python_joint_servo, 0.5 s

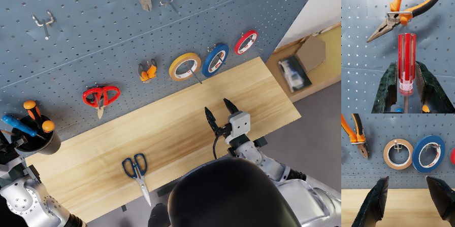R joints 10 -45 24 -34 31 -6 -27, 258 -163 219, 99 5 -10, 5 -100 0, 59. L joints -24 34 36 -13 -33 14 -6, 348 330 414, 90 16 40, 16 -99 4, 22. Camera 97 44 821, 30 -13 -94, -39 -92 0
right.servo_j([0.178, -0.781, 0.412, -0.590, 0.549, -0.106, -0.472])
right.gripper.move(0.059)
left.servo_j([-0.427, 0.591, 0.636, -0.223, -0.570, 0.249, -0.104])
left.gripper.move(0.022)

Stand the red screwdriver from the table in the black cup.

right.gripper.move(0.060)
left.servo_j([-0.379, 0.452, 0.589, 0.034, -0.461, -0.084, -0.272])
left.gripper.move(0.000)
